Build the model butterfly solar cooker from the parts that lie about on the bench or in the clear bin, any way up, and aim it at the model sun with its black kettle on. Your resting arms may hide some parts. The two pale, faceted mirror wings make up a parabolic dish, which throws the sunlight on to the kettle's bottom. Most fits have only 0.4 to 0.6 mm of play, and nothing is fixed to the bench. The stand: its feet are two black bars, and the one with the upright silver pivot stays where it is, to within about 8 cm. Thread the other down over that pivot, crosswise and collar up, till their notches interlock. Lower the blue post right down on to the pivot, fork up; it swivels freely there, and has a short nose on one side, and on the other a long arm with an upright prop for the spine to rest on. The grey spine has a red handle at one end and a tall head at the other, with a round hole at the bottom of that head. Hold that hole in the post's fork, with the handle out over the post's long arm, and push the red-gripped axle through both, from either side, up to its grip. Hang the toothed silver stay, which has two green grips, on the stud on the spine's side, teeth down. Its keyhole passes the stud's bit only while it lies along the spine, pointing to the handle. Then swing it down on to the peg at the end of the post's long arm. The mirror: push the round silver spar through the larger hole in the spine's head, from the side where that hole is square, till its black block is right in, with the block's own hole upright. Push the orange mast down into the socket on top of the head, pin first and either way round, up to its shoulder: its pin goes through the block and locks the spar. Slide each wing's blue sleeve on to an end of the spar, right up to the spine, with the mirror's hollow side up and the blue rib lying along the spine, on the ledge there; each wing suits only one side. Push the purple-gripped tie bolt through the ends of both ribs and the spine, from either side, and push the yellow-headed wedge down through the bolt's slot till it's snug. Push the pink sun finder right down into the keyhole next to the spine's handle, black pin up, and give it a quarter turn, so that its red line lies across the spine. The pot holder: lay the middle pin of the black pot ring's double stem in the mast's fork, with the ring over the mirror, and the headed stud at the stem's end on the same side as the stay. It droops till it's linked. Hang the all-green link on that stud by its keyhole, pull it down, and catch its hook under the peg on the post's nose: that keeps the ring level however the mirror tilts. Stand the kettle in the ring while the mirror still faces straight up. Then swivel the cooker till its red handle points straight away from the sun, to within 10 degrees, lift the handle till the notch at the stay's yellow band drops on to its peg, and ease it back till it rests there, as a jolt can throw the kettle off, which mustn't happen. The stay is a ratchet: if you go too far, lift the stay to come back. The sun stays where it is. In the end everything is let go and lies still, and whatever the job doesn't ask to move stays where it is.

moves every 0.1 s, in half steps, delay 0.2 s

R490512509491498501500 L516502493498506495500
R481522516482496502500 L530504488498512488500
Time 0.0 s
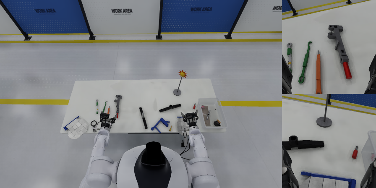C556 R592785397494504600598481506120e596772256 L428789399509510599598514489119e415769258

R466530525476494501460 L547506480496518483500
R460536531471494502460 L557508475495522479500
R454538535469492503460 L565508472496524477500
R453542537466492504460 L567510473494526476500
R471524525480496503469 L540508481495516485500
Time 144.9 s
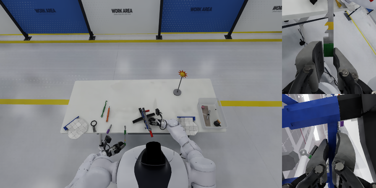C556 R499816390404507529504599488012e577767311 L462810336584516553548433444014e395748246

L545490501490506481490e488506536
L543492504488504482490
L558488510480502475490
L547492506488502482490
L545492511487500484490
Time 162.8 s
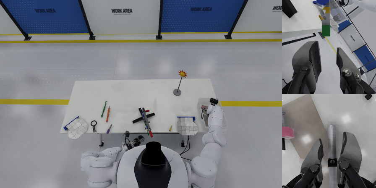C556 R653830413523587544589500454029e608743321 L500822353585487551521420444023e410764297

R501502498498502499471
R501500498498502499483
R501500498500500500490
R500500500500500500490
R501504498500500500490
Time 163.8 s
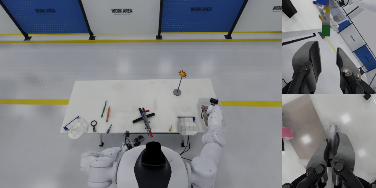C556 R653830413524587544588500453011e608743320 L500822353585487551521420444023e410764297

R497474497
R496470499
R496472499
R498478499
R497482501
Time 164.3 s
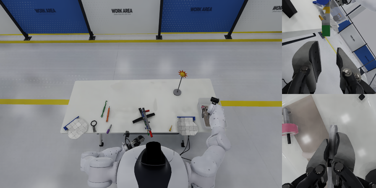C556 R653824412524587544588499453011e614743315 L500822353585487551521420444023e410764297

R500492500
hold
hold
hold
R486480497502498507490 L501476509501492498500
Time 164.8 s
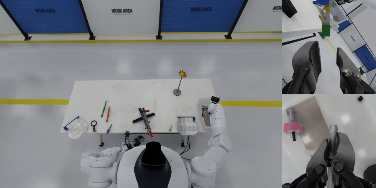C556 R652821412524586544588500453011e616743313 L500822353585487551521420444023e409764296

R470458495504494512490 L500452517501486496500
R451432498508488518490 L504420523500480494506
R434422498507486524490 L504404527500474496506
R429416495510486528490 L506390528496474494500
R422412495512486529490 L505386530492474493500
R416418488513488527490 L506382533488474491500
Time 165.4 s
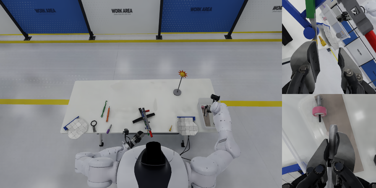C556 R641808411506587549590516460011e623741304 L500806360574486566530419449029e402759294

R410422488515490527490 L506382533485476490500e474482479
R407432485517490528490 L507382531482480491500e480484481
R405436484518492526490 L505384532480482490500
R418450485515496521490e503518460 L506402524485488490500
R429462485512496518490e498522467 L508422518490494492500
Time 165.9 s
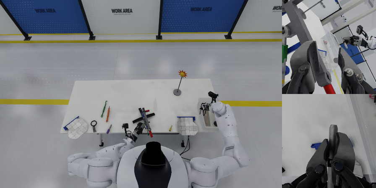C556 R619788408479578559585544472011e630739293 L500779370556493582535412469029e395754291

R432468486512498518490 L506438517489494496500
R458478492509500510490 L504456510493496495500
R454482492509498510490 L505468504
R441478492511500515490 L502478505496500499500
R428476486512500518490 L503474508494500498500
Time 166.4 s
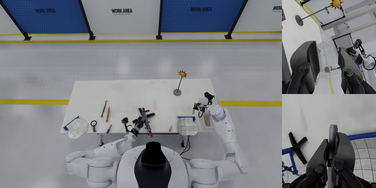C556 R604779405467567566578559479011e630742286 L501764374550499586532408480029e394752293

R454486490507498509490 L502478505
R452488492507498509490 L502490501e502506494
R439482491510502513490 Le503508493
R423482487511500515490
R450488491507500509490 L503498497
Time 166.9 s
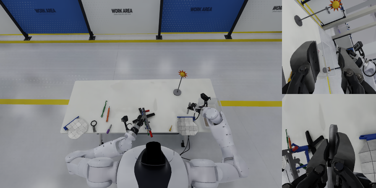C556 R590774403460557572571569484011e628747281 L500760376550501587532407482029e394751293

R452490492508500507490 L503498497
R441486492511500511490
R423486487510500513490
R451490493507500509490e475530492
R449492493506500507490e472530495
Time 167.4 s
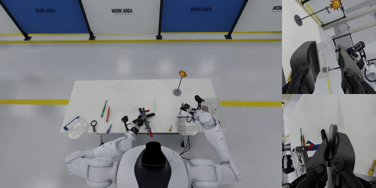C556 R575771401456547576564577490011e623753278 L501760375550501587532407483029e394752292

R439490495507502509490
R422486491508500512490
R447494492506498507490
R448494495506498507490
R438492499505502509490
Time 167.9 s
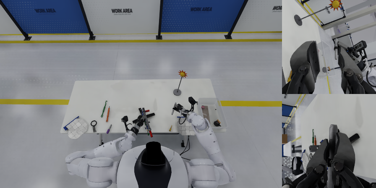C556 R560768399453538579557582494011e616761277 L501760375550501587532407483029e394752292

R421488494504500510490
R446488496504498506490
R449488499504498506490
R438486503504500506490
R420484501503498508490
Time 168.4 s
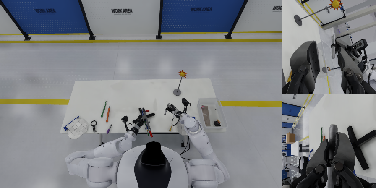C556 R547767398451532581552586497011e609766279 L501760375550501587532407483029e394752292

R448486501
R450486502500498504490
R439484506500500506490
R425482505500498506490e447520526
R449488503
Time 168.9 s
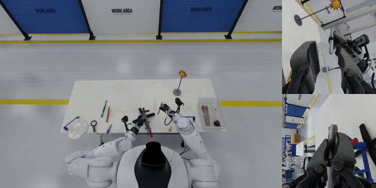C556 R532764399449529581547588498011e602770283 L501760375550501587532407483029e394752292

R458488503499498504490
R461490506499500504490
R461488506499500504490
R468490505
R476492506499498502490
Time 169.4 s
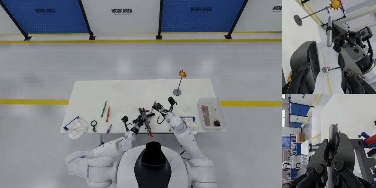C556 R520761400447528580544590497011e593773288 L501760375550501587532407483029e394752292

R481494503
R485496505
R484494502499500502490
R485494505
R485494505
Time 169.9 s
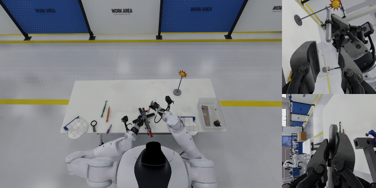C556 R515760400446528579542591496011e589774291 L501760375550501587532407483029e394752292

R486496503499500502490
R490496503
R497498503
hold
hold
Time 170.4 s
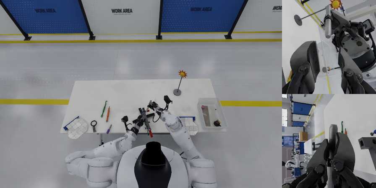C556 R512759401446528579541591496011e587774292 L501760375550501587532407483029e394752293

hold
L506502511
L513502522
L516502536
L515500538499502502500
L510500528
L507498524
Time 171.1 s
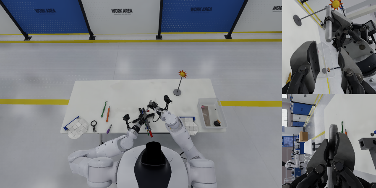C556 R512759401446528579541591496011e587774292 L504760379551501586531407483029e397754295

L509502521
L509500521
L506500517
L506500517
L507500516
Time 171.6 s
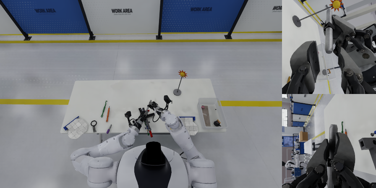C556 R512759401446528579541591496011e587774292 L506760384552502586532407483029e400755298

L505500515
L504500512
L501502509
L500502506
L499502504
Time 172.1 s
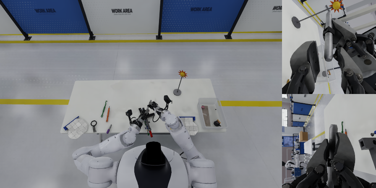C556 R512759401446528579541591496011e587774292 L508760387551501586532407483029e402756300

L499500502500500500471
L499500502500500500471
L499500502500500500483
L499500502500500500489
L499500502500500500489
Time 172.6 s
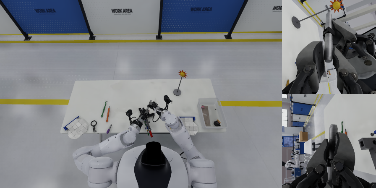C556 R512759401446528579541591496011e587774292 L508760387552501586532407483012e402756300

L499502502500500500489
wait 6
R501500498500500500514
R501500498500500500511
R500500500500500500508
hold
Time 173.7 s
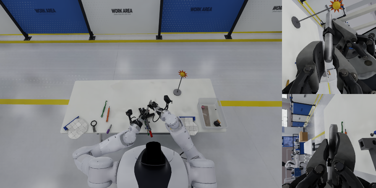C556 R512759401446528579541591496016e587774292 L508761388552502586532407483012e402756300

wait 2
R506498491
R511496483
R523492468
R532490457
R533506449499496504500
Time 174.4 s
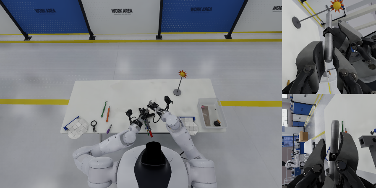C556 R513758399446528579541591496020e588774290 L508761388552502586532407483012e402756300

R530524445496492509500
R526552456494490510509 L491502494505502504490
R518566466493490512509 L485506490510504508490
R514570475491492512506 L481510488511504511490
R511574483491492512500 L477514487512504513490
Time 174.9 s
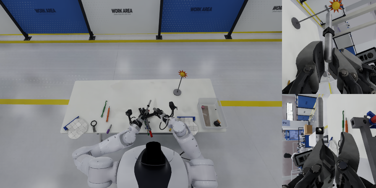C556 R519763387439525575535594497025e595774277 L507760387552500585533408480012e401755300

R507574488493490512500 L474516483514506514490
R505582487491490512500 L471520482515506517490
R505556493493494506500 L478516489508502512490
R501556496495494507500 L478516491510504513490
R494562498496490511500e483506500 L473516487516506515490
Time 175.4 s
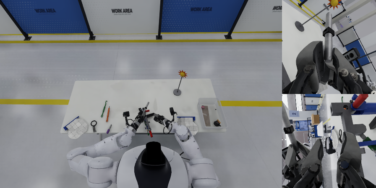C556 R520779383430522568525597494028e597774270 L502762384556496583542415467012e395750297

R494582498490490513500e478508506 L466522489517506517490
R499550502494496509500 L477516493510502513490
R496550505495496507500 L476516495510502513490
R483558504496490511500 L473516493516506515490
R481576505493490512500 L465520495517506517490
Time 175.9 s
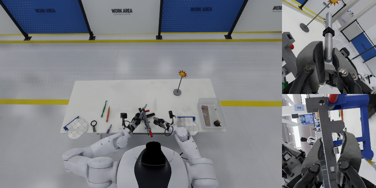C556 R519793382423518562516598492028e594775270 L497765381560492579549425456012e390746295

R490550504495494507500 L477514499510502513490
R487548506495494507500 L475514499514502514490
R479556509496492511500 L469516496520506519490
R480556507494492509500 L468520500517504517490
R487542506496496505500 L466518504518506520490
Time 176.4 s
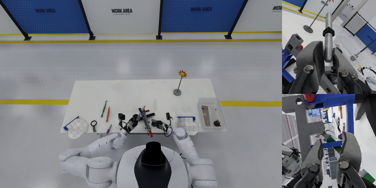C556 R515806383417512555508599489028e589776276 L491768379565489575555439443012e387742294

R489532506498496506500 L465520501525508525490
R490520503 L457524506528508528490
R499508504 L460524508528508526490
L461524512528508526490
L464526514528508528490
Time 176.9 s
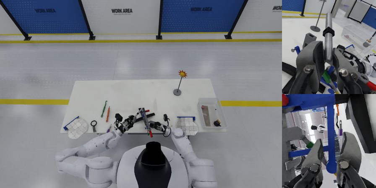C556 R512815384415510551503599487028e585777283 L484772378573488567560465428012e385738293

L467524517528508528490
L468522520528508526490
L472524521528508526490e506508507
L479524522526510526490e508512507
L482522523526508526490
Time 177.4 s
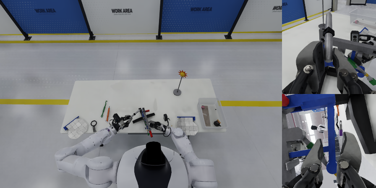C556 R512815384415510551503599487028e585777283 L476778381581490558558500418012e385737295

L484524524528508526490
L487522527529508524490
L491524529527508524490
L495524528526510526490
L499524530528510526490
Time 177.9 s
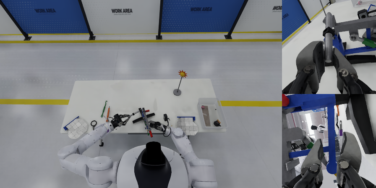C556 R512815384415510551503599487028e585777283 L473784386588497548546533418012e387739299

L503522529527508524490
L507520524524506520490
L506514517517506516490
L505512515513504511490
L505512515511504511490
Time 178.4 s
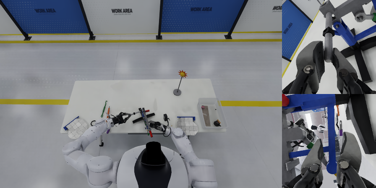C556 R512815384415510551503599487028e585777283 L474790392591506541530560426012e391741305

L506512511511504511490
L504508510512502509490
L502506507507502505490
L503508508504502506490
L504510510507502509490
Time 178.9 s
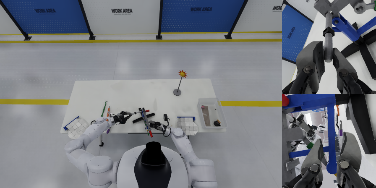C556 R512815384415510551503599487028e585777283 L475793394592509539522569431012e394742308

L503506508506502507490
L499502504
hold
hold
hold
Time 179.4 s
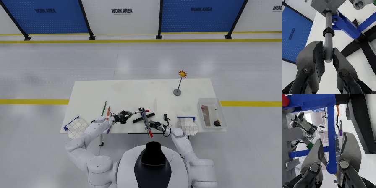C556 R512815384415510551503599487028e584777284 L476794396592512538518572433012e395742309

R489500506
R478502513
R467502517
R469504518
R477504515
R482504512
R485504511
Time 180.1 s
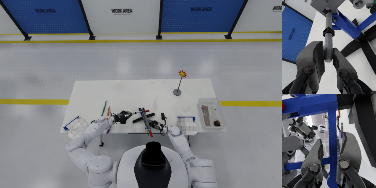C556 R506815387414509551503599487028e581777287 L476794396592512538518572433012e395742309

R486502509
R488504508
R491504505
R491502505
R491502507
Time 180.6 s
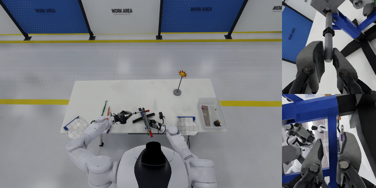C556 R502816389414509551503599487028e578776290 L476794396592512538518572433012e395742309

R491502507
R496502505
R497502503
R499502504
hold
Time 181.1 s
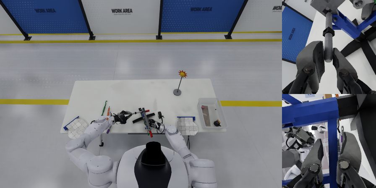C556 R500816390414509551503599487028e576776291 L476794396592512538518572433012e395742309

R502502501501502498471
R500502500501500498471
R501502498501500498483
R501502498501500498488
R499500497500500500488
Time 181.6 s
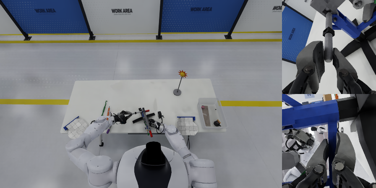C556 R500816391415510552503599487012e576776292 L476794396592512538518572433012e395742309

R499500497500500500488
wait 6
L506500502501500496490
L509498504500500494490
L514500501
L516500502
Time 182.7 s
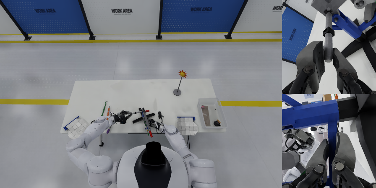C556 R500816391415510552504599488012e576776291 L476794396592511538519573434012e395742309

L514502503
L514500503
L514500503
L514500503
L516498504
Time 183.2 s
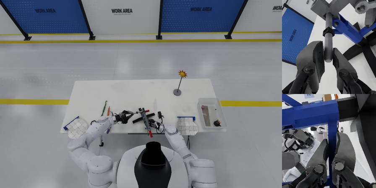C556 R500816391415510552504599488012e576776291 L479794397592510538520572434012e397743310

L516498504
L514498503
L516500502
L518500503
L516500504
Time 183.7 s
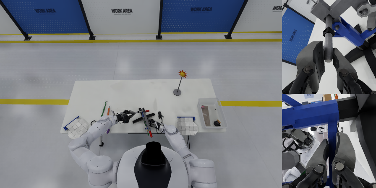C556 R500816391415510552504599488012e576776291 L482794398592509538520572434012e398744311

L514500503
L516500504
L514500503
L514500503
L514500503
